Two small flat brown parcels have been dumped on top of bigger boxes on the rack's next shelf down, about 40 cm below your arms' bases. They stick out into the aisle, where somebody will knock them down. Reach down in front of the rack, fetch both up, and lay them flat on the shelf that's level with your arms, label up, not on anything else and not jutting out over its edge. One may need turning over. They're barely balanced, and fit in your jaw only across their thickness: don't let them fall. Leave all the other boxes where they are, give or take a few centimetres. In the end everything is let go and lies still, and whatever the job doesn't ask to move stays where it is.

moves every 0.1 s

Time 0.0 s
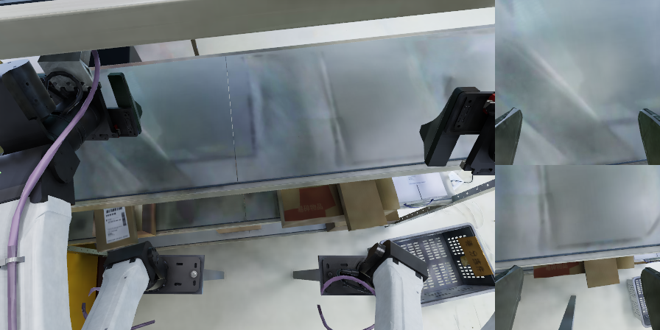C570 R572600305501554584600499500087 L437619326504556583600496498087

R507512501500502504500 L490509493500497497500
R514524502499504507500 L479517487500494493500
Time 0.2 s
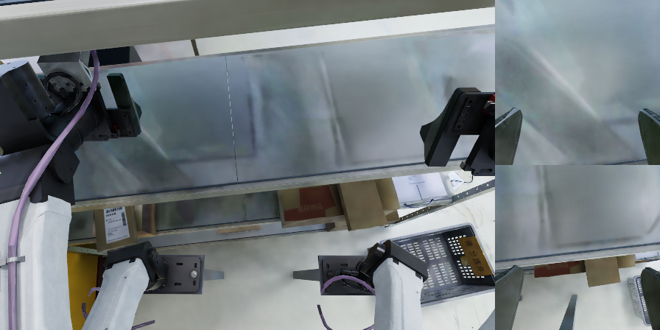C570 R572600305501555584600499499087 L437619326504556583600496498087

R518534504499504511500 L472525481500493490500
R511523507502500508500 L482516485502497492500
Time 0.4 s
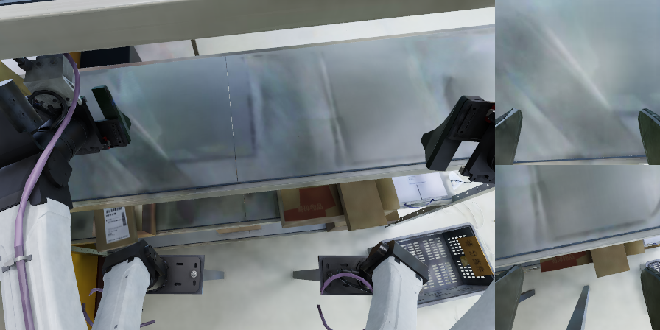C570 R577609304503559581599507491087 L428626321498559581599490510087

R511520509504498507500 L488512487504499492500
R513521510506498507500 L487513487505500492500
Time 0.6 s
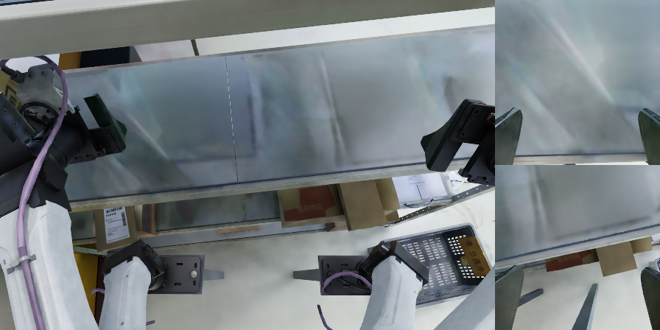C570 R578612304502559580599510490087 L427628319499559581598487512087

R518528509505500509500 L480518483505497490500
R514521509505499508500 L486513488506499493500
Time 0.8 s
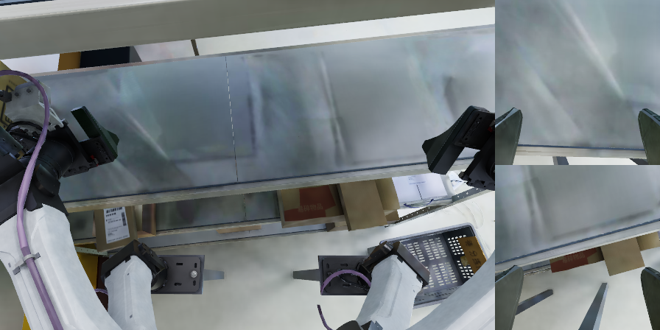C570 R582619304501560580597518485087 L421633314496560580596480520087

R514520508506498507500 L489512489507500493500
R515521507507498507500 L487513488508500493500
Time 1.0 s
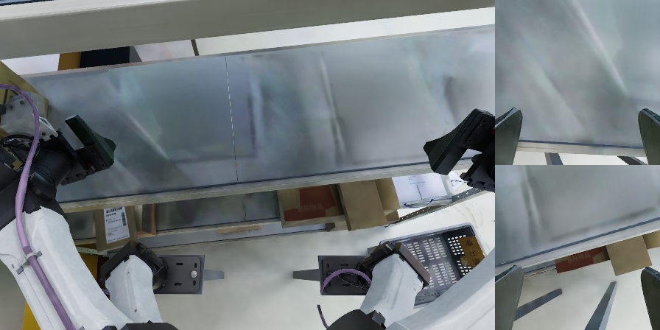C570 R585623305500560580596522484087 L418636312496559581594476522087

R517528505507500509500 L480518484508497492500
R513522505506499507500 L487514489507500494500
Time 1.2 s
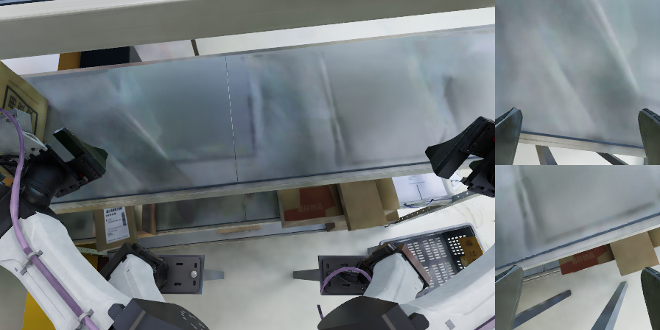C570 R588629304498560580594529481087 L414639308493557582592472528087

R513522505507499507500 L489515490507500494500
R515522504508499507500 L487517488507499493500
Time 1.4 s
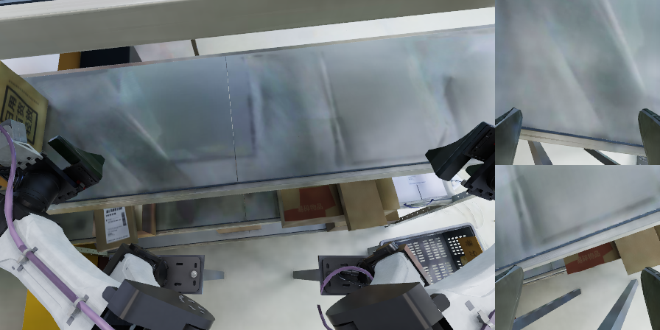C570 R590634304496560580592533479087 L411642306493557582590468530087

R517528502508500509500 L481522482507496492500
R513522502507499507500 L487516487507498494500
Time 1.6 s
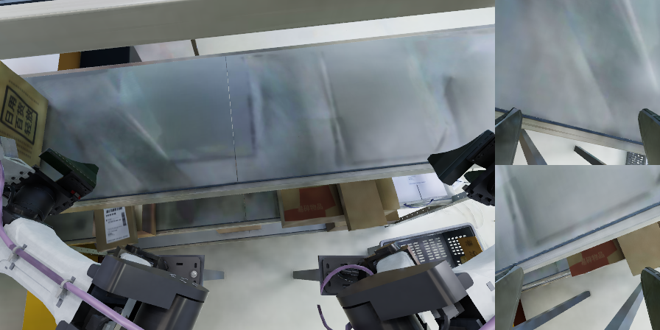C570 R593640304495559581589539477087 L407647301491557582586462536087

R512522502508500507500 L489516487508499494500
R513522501509500506500 L488518486509498494500
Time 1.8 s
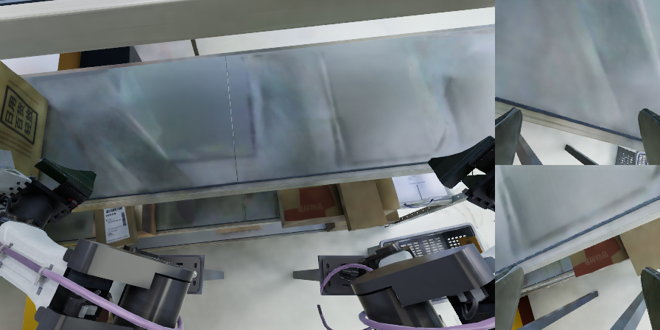C570 R596644303494558581587543476087 L405650299491556582583458538087

R515530499509502509500 L483521481509495493500
R511524500508501507500 L490517486508497495500
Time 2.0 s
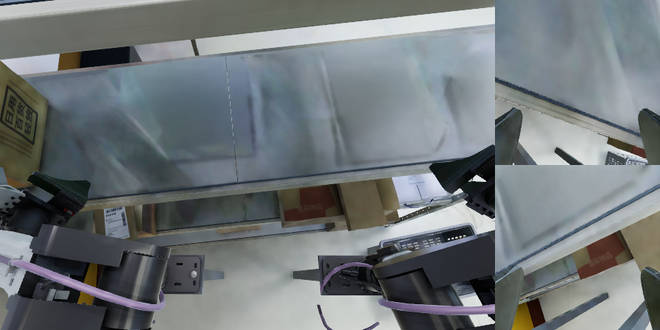C570 R598648303493557582584547474087 L402654295489556582579454541087

R510524499508501506500 L491517487509496495500
R512524499509502506500 L489518486510495495500
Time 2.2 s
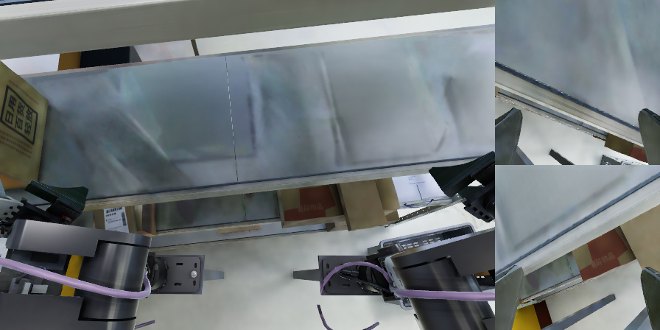C570 R599653302492556583582551473087 L400657292488555583576452543087

R513532496509503509500 L486524481511493492500
R508525498508502508500 L491518487509495494500
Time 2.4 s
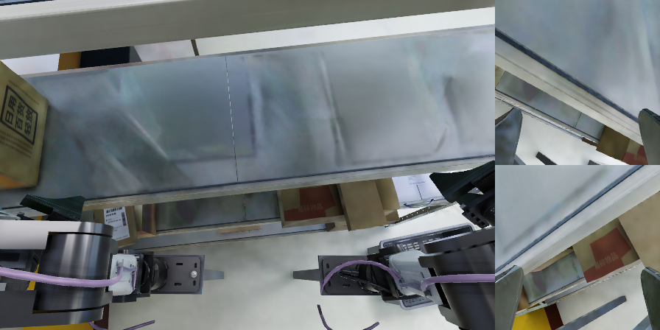C570 R602661300492554584576557470087 L396664287485554583568445548087

R508524498509502507500 L491517488510496496500
R510524497510503506500 L488518488511495496500
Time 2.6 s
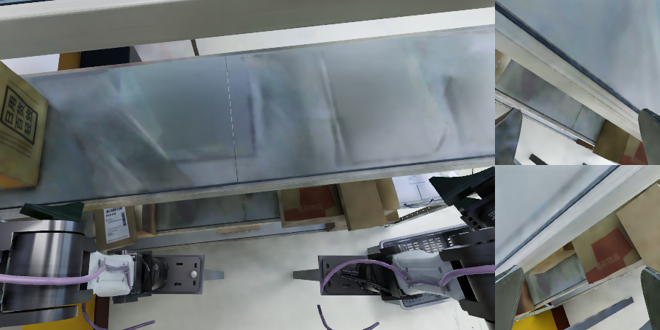C570 R604665299492553585574560470087 L395667285484552584565442549087

R510533494510505510500 L485525484511492493500
R506526496508504508500 L487517489510494496500
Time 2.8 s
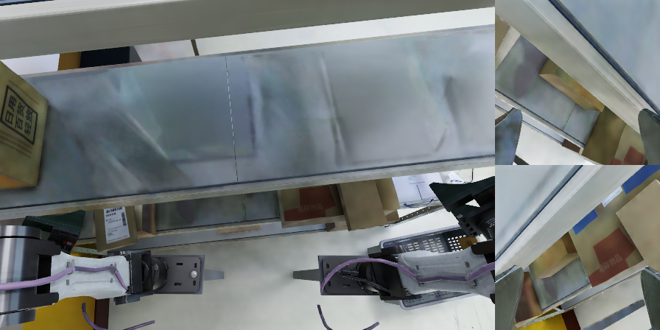C570 R606672297492551586569565468087 L394674281483551584558436550087

R505524497509504507500 L482515490510494498500
R506525497509505506500 L479518489510493499500
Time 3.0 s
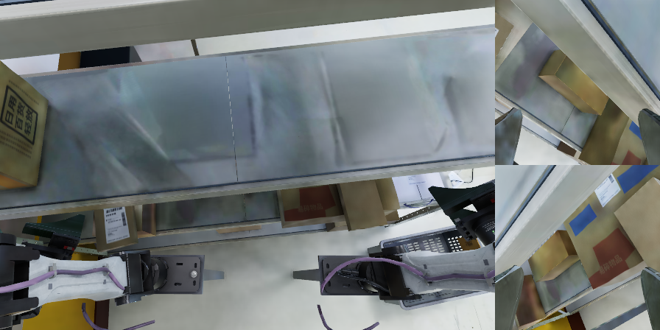C570 R608676297492550586566567467087 L392677279481550585555434551087

R507532495510506509500 L479526486511491495500
R505525497509505508500 L484520490510493496500
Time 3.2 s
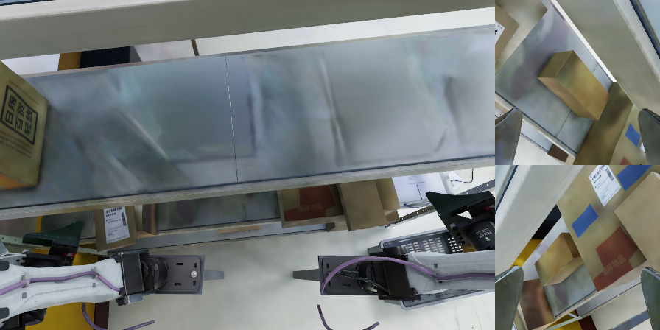C570 R608683295492548587560572465087 L389683276479548585549430552087

R507523497509505506500 L484520492510493497500
R513523497509506504500 L484523493510493497500
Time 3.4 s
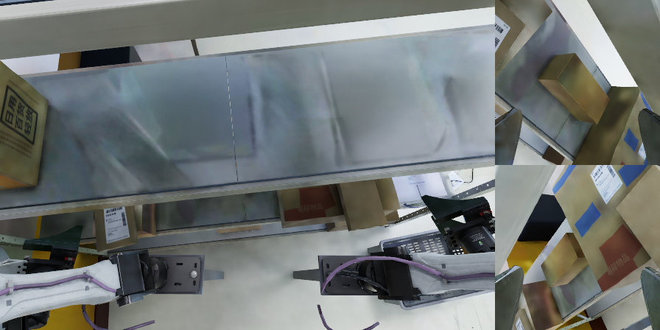C570 R608688294493547588556575465087 L387687274478547585546428552087

R514529495509507506500 L484530491511492494500
R510523497509506506500 L489523494510493494500
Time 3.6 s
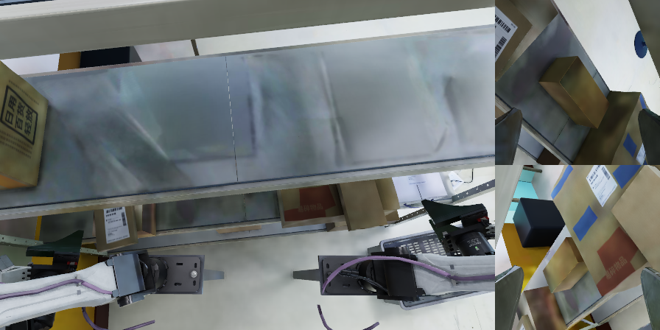C570 R610694292494545589551578464087 L385694272476546585542426552087

R509523497509506506500 L488523495511492495500
R509525497509507506500 L488525496512491494500
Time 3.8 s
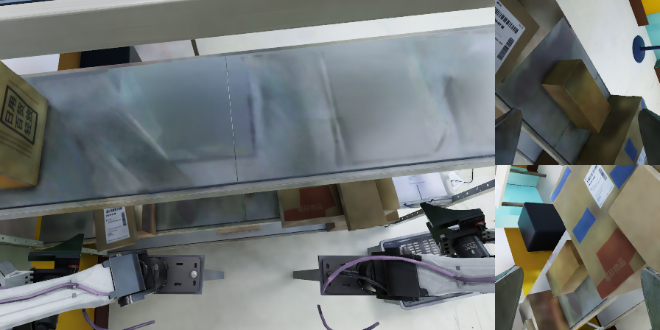C570 R611699292495544590548579463087 L383699271475545586540424552087

R509531495510509508500 L488533495513490491500
R505524496509508507500 L492524498512491492500
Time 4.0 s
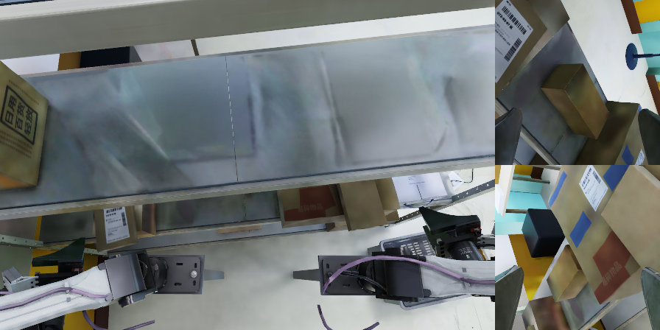C570 R612704290497543590545581463087 L382704269473544586536422551087

R504523497509508508500 L492523499512491492500
R505525497509509508500 L491524499512491492500
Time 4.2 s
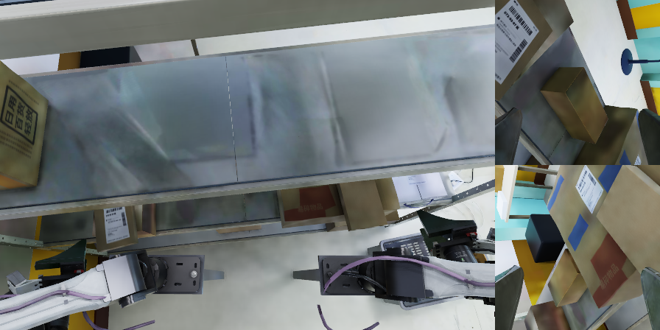C570 R613710289499541591542583463087 L380710268471543586531419550087

R505532496510510510500 L489533498513490490500
R501524497509509510500 L494525500513491491500
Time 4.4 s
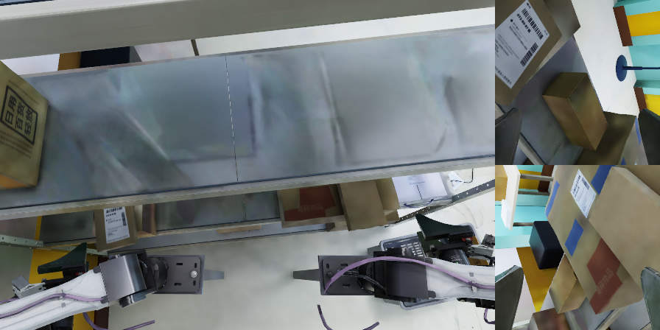C570 R614717288502540592537585462087 L378717267469542586526417550087

R500524498510509510500 L496524500513491490500
R501525498510510510500 L495526500514490490500
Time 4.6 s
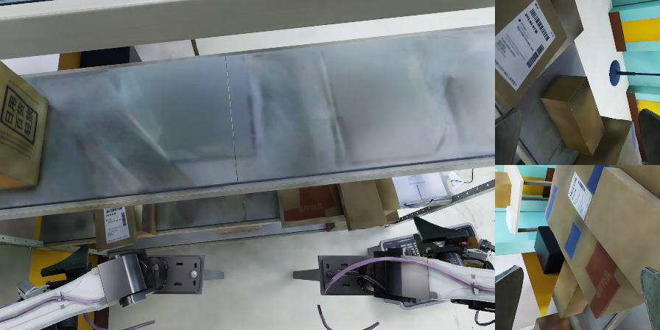C570 R615722287504539592534586462087 L377722266468540586522415548087

R501533497510511512500 L494533499514489489500
R497524498509510512500 L498525501513491490500
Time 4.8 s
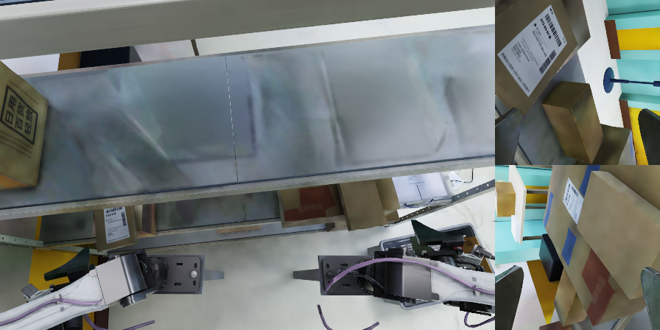C570 R616727286506538592530588462087 L375728265466539585518414547087

R497523498510510511500 L500524502514491490500
R499525498510510511500 L498526500514490491500
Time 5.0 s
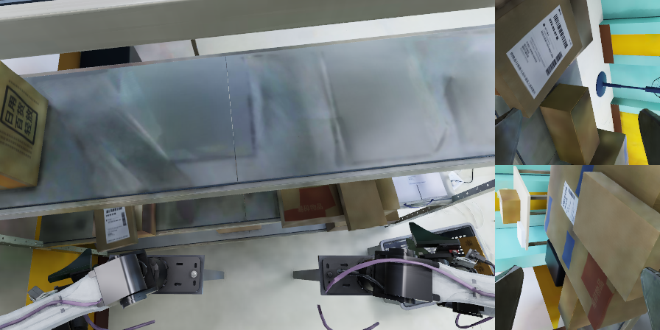C570 R616733284509537592524589462087 L374734264464538585512412545087

R499533497511511512500 L497534499515489490500
R495524499510510512500 L502525501514491490500
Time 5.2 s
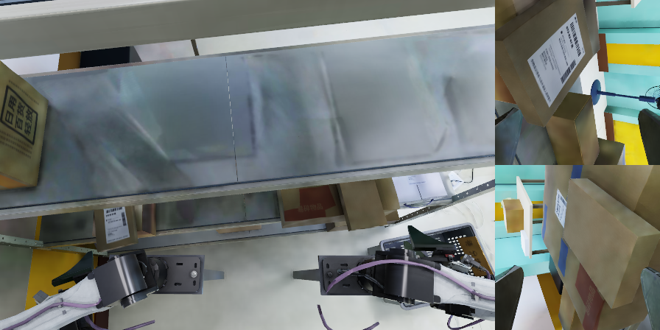C570 R617739283512536592521590462087 L373740263461537584509411544087

R493523500510510512500 L502524502514491490500
R495524499511511511500 L500525501514490490500
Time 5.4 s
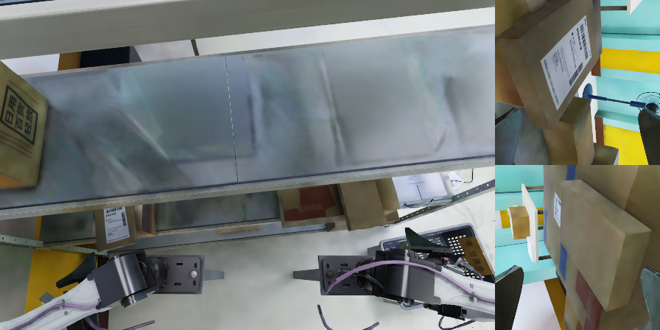C570 R617745282515535592515592463087 L372746263459536584503409541087

R495531498511512512500 L499532499514490490500
R493524499510510511500 L504526501514491490500
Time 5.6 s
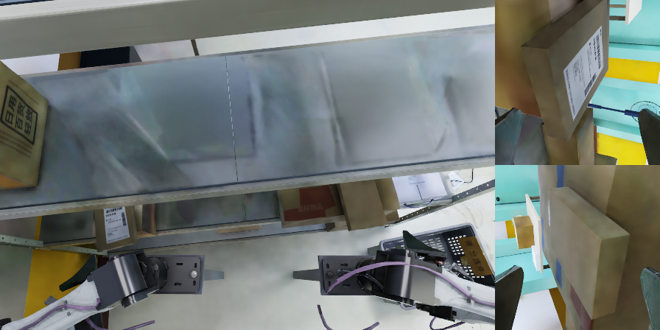C570 R617752281518535592510593463087 L371753261456536582498408539087

R492518500510509511500 L506520502514492491500
R494514501510508509500 L505515503513493492500
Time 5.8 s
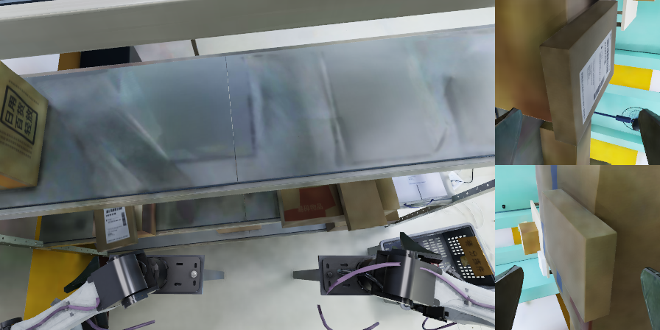C570 R617756280520534592506593464087 L371758261454535582494407536087

R495513501510508508500 L504514502512493493500
R492510502510508509500 L505511503512494493500
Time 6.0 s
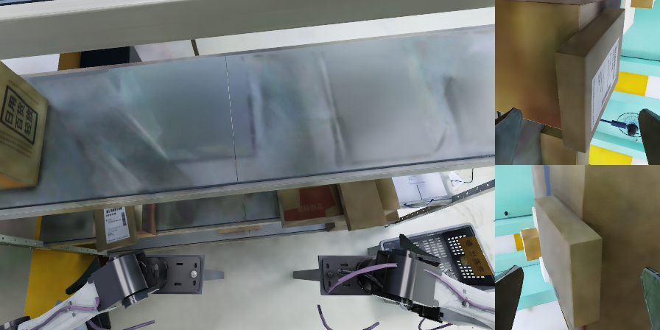C570 R617760280523534591503593465087 L370761260452534581491407535087

R491506503510507509500 L507508504512495494500
R492504504509506507500 L507505504511496495500
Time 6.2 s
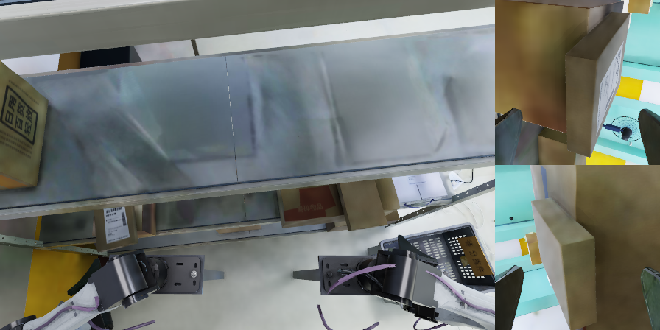C570 R617762279524534591500594465087 L370763260451534580489406533087

R493502504509505506500 L508504504510497496500
R493501504509504506500 L508503505510497496500
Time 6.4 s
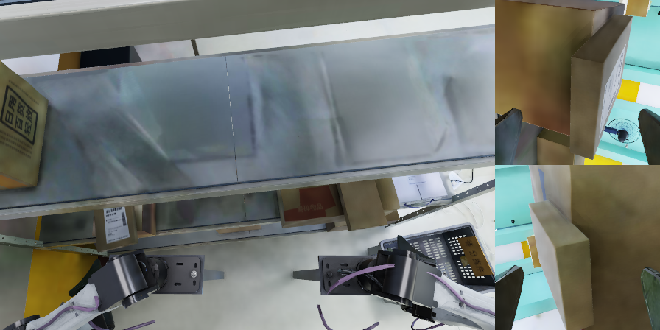C570 R617763279525534591499594466087 L370765260451534580487406532087

R493501503509504506500 L508503505510497496500
R492501504509505507500 L509503505510497496500
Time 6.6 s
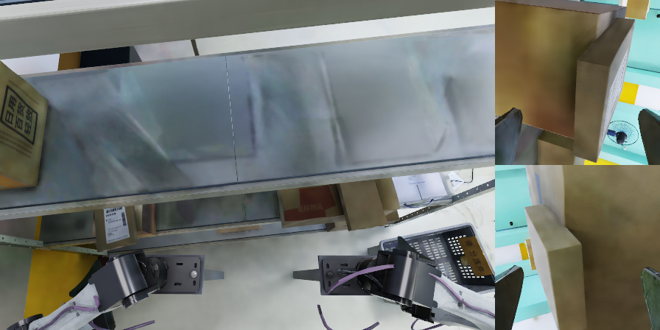C570 R618766278526534590499594465087 L370766259450534580486406531087

R489498505509504508500 L510501506510498496500
R487495507509504508500 L510499506510498497500
